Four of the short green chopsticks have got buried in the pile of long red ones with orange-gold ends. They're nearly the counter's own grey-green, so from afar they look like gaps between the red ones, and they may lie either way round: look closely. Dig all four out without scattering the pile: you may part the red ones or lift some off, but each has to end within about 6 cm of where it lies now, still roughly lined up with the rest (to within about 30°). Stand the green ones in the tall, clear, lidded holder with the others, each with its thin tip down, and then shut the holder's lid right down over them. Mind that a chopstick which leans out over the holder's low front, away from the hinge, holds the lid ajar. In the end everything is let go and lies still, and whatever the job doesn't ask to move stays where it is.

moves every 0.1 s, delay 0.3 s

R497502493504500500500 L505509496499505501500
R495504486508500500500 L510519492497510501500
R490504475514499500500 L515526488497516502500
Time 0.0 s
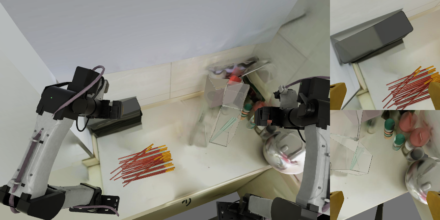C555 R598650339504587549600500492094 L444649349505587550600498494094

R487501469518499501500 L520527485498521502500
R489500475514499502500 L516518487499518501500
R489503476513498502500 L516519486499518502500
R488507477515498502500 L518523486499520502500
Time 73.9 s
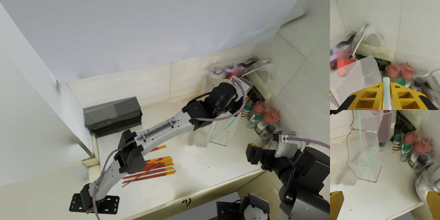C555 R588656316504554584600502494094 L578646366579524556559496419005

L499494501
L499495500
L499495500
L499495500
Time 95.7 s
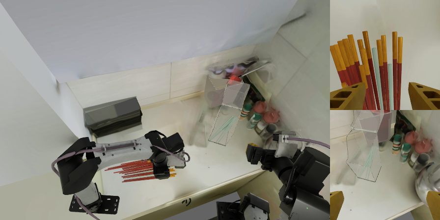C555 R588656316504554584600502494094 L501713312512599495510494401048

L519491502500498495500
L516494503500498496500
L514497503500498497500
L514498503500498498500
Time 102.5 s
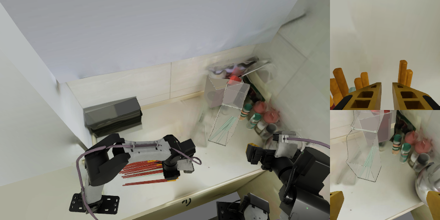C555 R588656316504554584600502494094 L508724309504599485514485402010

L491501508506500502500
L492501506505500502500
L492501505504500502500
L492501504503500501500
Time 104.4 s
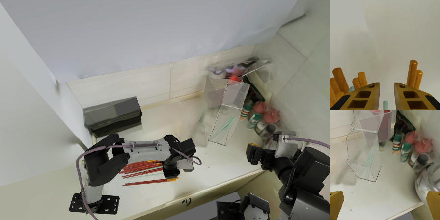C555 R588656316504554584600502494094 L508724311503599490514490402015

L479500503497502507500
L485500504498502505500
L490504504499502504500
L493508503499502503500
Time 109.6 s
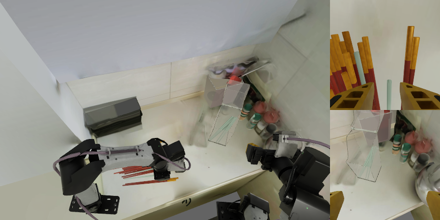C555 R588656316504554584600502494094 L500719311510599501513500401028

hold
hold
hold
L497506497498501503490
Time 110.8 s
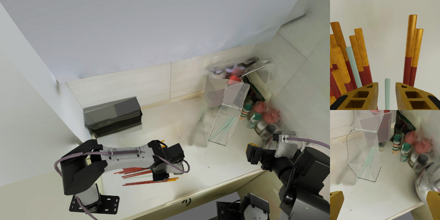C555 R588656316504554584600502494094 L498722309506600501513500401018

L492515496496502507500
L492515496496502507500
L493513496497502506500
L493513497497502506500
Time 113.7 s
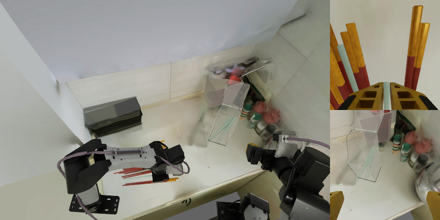C555 R588656316504554584600502494094 L497722309505600502512501401005

L533457527505496484496
L540449533506494481496
L543444535507493479496
L543443535506492478496
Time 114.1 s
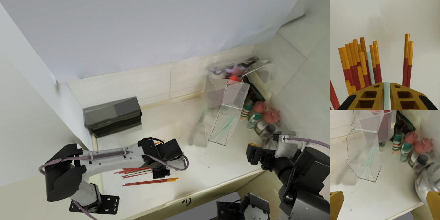C555 R588656316504554584600502494094 L503708312522597509514506401005

L541445535506492478496
L540447535505492479496
L540450534504492480496
L541452535504492481496
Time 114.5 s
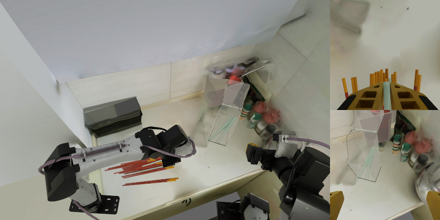C555 R588656316504554584600502494094 L516691322542589520522511403005

L540454535504492481496
L539453536504492481496
L538453537504491481496
L538453539504491481496
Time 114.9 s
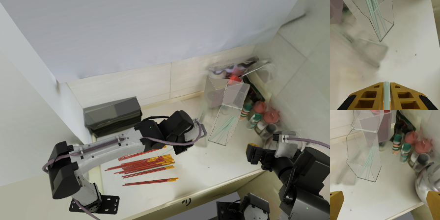C555 R588656316504554584600502494094 L529674332560574530533511406005

L538454539505491482496
L537455540505490482496
L540459540505490482496
L542464540505490481496
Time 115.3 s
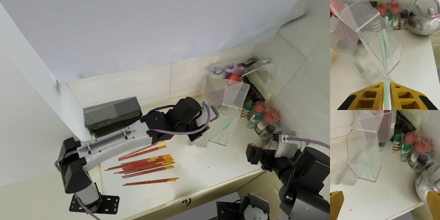C555 R588656316504554584600502494094 L543657341573557538542508409006

L540475537504490484496
L538484532503491486496
L534488528503492488496
L531494525503494490496
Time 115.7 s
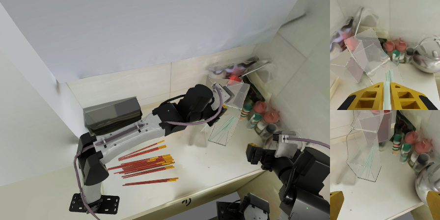C555 R588656316504554584600502494094 L555643351579539547550504413005

L528499519502495492496
L525503516502496494496
L521505513502497495496
L517504512501498496496
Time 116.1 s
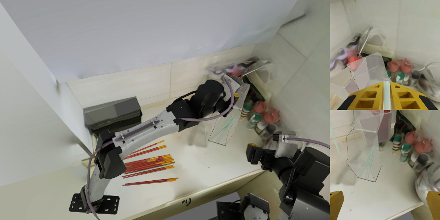C555 R588656316504554584600502494094 L567637360580524555557498418005

L513506510
L510507508
L509510507
L510512507
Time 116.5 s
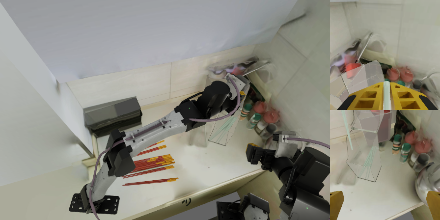C555 R588656316504554584600502494094 L572638363579519558559496420005

L510514507
L510515507
L508513506
L507510505
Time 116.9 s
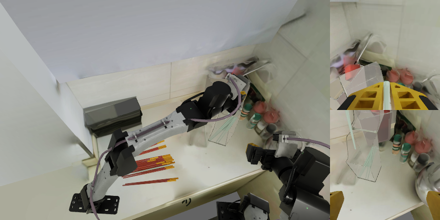C555 R588656316504554584600502494094 L574639364579518558559496420006

L506509505
L506509505
L506509505
L506509505
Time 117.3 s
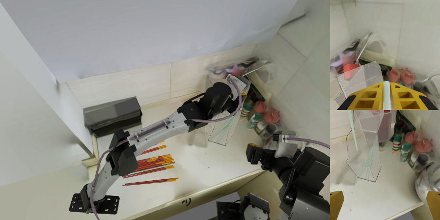C555 R588656316504554584600502494094 L574640364579518558560496420006

L506509505
L506509505
L506509505
L506509505
L505507504
L503502502
L501496501
L500495500
L499497500
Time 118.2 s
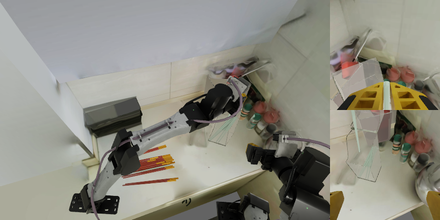C555 R588656316504554584600502494094 L576643365579519558560496420006

hold
hold
hold
hold
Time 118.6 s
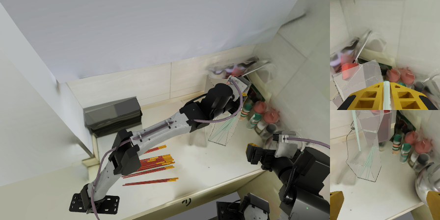C555 R588656316504554584600502494094 L576642365579518558560496420006

L498509499
L497519498
L494537495
L490538491
L489517490
L488510488
L488509488502500497496
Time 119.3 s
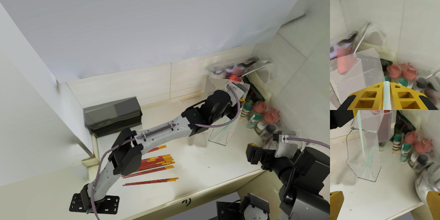C555 R588656316504554584600502494094 L577654366579519558560496420006

L489505489
L490514490
L490514490
L491509491
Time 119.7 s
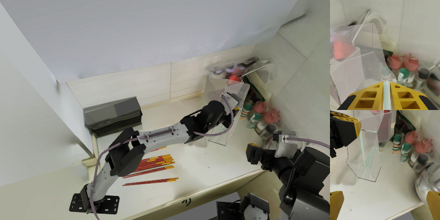C555 R588656316504554584600502494094 L575664364579518558560496420006

L492511491
L492508492
L492508493
L493507493
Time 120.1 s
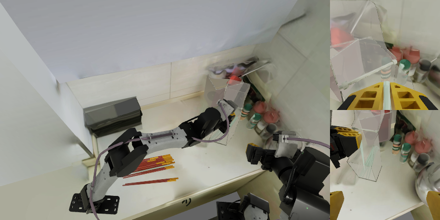C555 R588656316504554584600502494094 L573671363579518559560496420006

L494503494
L495503494
L495504494
L495506494
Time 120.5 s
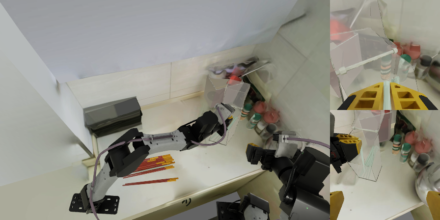C555 R588656316504554584600502494094 L572675361579518559560496420005

L495508494
L495508495
L495507496
L495505496
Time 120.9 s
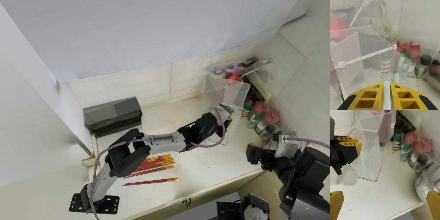C555 R588656316504554584600502494094 L572677361579517559560496420005

L496505496499500502514
L496504497499500502512
L496503497499500502508
L495503498
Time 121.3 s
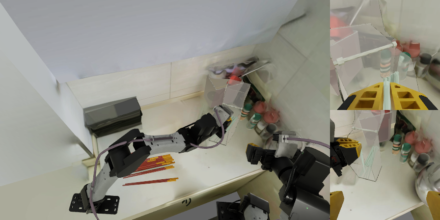C555 R588656316504554584600502494094 L571678360579517559560496420007

L495503498
L495503498
L495503498
L495503498
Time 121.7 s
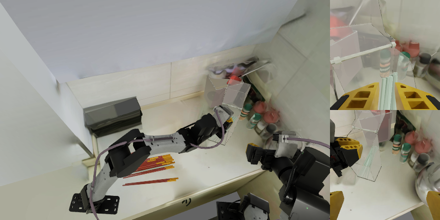C555 R588656316504554584600502494094 L572678360579517558560496420016

L496502498
L497498498
L498494499
L498493499
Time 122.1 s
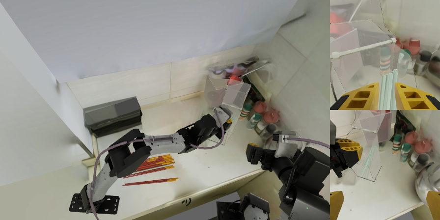C555 R588656316504554584600502494094 L571680360579518558560496420016

L498493499
L498493499
L498493499
L498493500
L499493500
L499495500
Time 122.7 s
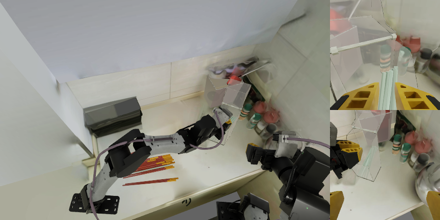C555 R588656316504554584600502494094 L571680360579519558560496420016

L500497500
L500497499
L500497500
L500497500
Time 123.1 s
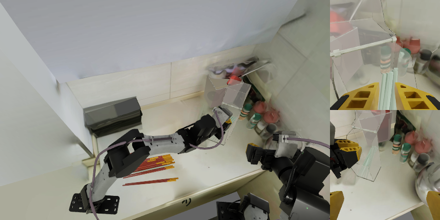C555 R588656316504554584600502494094 L570679360579519558560496420016

L500497500
L500497500
L500497500
L500497499
L500497499
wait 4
L491495494
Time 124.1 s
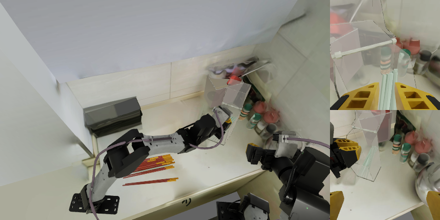C555 R588656316504554584600502494094 L570678360579518558560496420016

L482490488
L474483482
L471478479501501499500
L471479478500501500500
L471491477498503505500
L470504475495505511500
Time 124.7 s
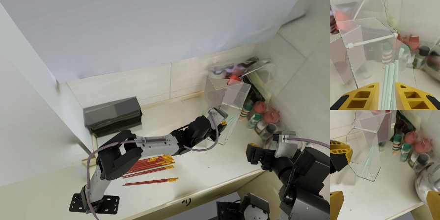C555 R588656316504554584600502494094 L563677356579521558560497420016

L477510479495506511500
L481514480494509513508
L481521480492511516508
L480525477491512518508
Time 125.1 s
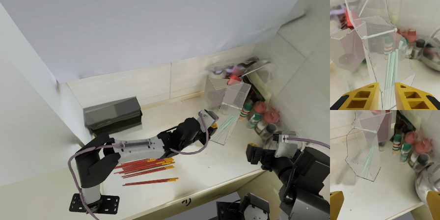C555 R588656316504554584600502494094 L551673349577528557560498420016

L480523480491512517505
L479522482491512517507
L479522482491513517505
L481520482492513517506
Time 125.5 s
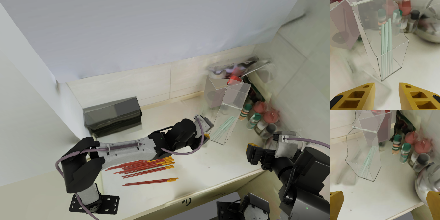C555 R588656316504554584600502494094 L542680341574550546552500415027

L483516483492513516500
L485512485492513515506
L487507488493513513505
L488507488493513513506
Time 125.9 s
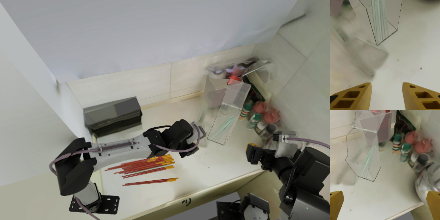C555 R588656316504554584600502494094 L531692334561573530543501410035

L487512487492513514500
L488516488491513514506
L488521489491512515505
L496518495493509510500
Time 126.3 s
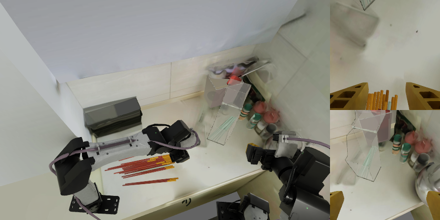C555 R588656316504554584600502494094 L521697327546588516533500406042

L500518497494507508500
L501518499494506507500
L500521498494505507500
L501520499494505506500
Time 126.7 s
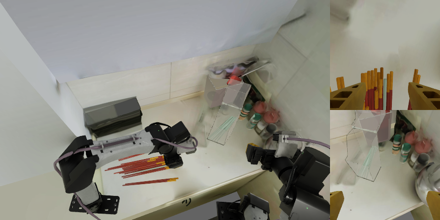C555 R588656316504554584600502494094 L514703322531595505525497403047

L503515501495504504500
L505514502496503503500
L507512503496502502500
L507513503496501502500
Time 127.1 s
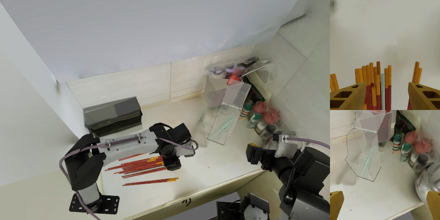C555 R588656316504554584600502494094 L512708320523597499522494403047

L507513503496501502500
L507514503496501502500
L507514503496501502500
L507511504497501501500
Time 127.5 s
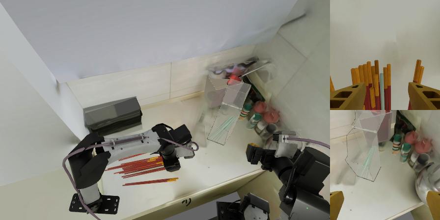C555 R588656316504554584600502494094 L511710320519598497521493402047

L508508504497501501500
L508505504
L508506504
L508506504
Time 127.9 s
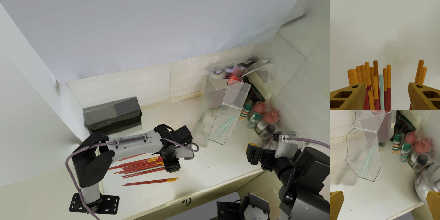C555 R588656316504554584600502494094 L511713320517598496521493403047

L507506503
L507506503
L507506503
L507506504
L507506503
L505505503
L505503503
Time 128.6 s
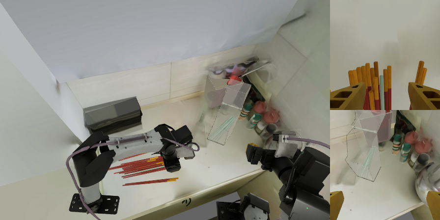C555 R588656316504554584600502494094 L511713320517598496521492403047

L505503503
L505503503
L504504503
L503503502
L503502501
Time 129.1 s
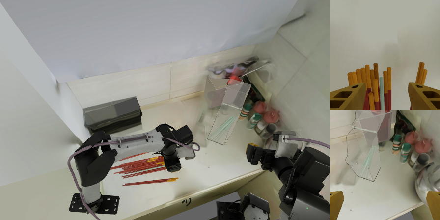C555 R588656316504554584600502494094 L512713320516599495521492403047

L503502501
L503502501
L503502501
L503502501
L502502501
L501502501
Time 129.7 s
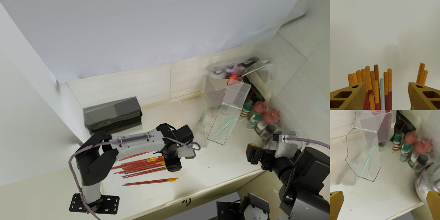C555 R588656316504554584600502494094 L512714320516598495521491403047

hold
hold
hold
L496508500498500502460
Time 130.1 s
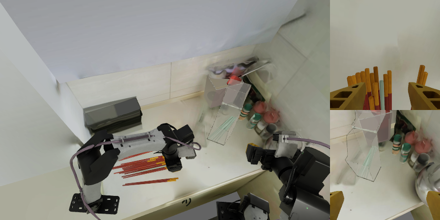C555 R588656316504554584600502494094 L512714320516598494520490403047

L493515499497499505460
L491521497495499507476
L490523496495500508495
L491521496496500507500
L493519497497500506500
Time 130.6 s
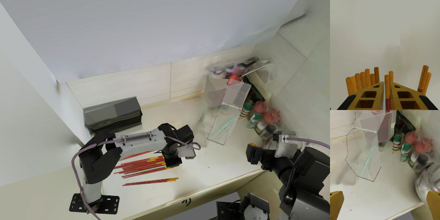C555 R588656316504554584600502494094 L512717321514599492521489403003

L494515497497500505500
L494516497497500505500
L494515496498500505500
L493515496498500505500
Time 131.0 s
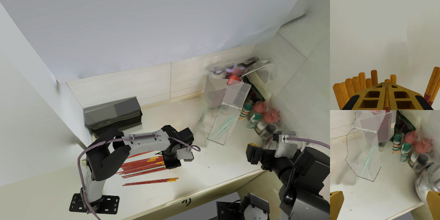C555 R588656316504554584600502494094 L510723320507599488522487403000

L494515491495500503500
L495514487493500502500
L497514482490500502500
L497514478488500501500
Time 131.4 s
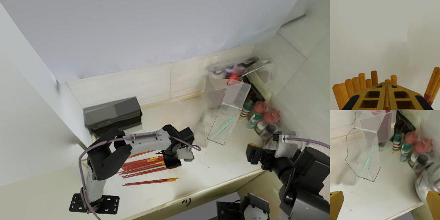C555 R588656316504554584600502494094 L510723320506599487522486403000

L498514477487500501500
L497514476487500501500
L497509481490500501500
L496504485494500501500
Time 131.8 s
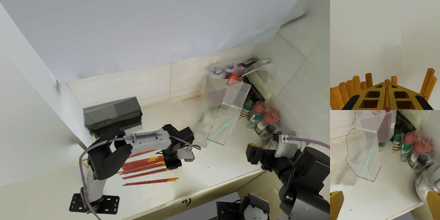C555 R588656316504554584600502494094 L511723318509598482522480404000

L498491491499501498500
L500478494502501494500
L501479502507500494500
L502481509511500495500
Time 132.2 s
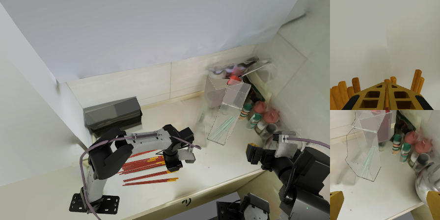C555 R588656316504554584600502494094 L512723315511596476522474406000

L499495513512500499500
L496506516512499503500
L492518509507500506500
L489528502502500509500
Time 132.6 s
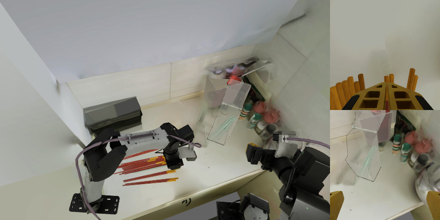C555 R588656316504554584600502494094 L514718317517597481520477405000

L488528498500500509500
L488527496499500509500
L489522495499500507500
L490519495499500506500
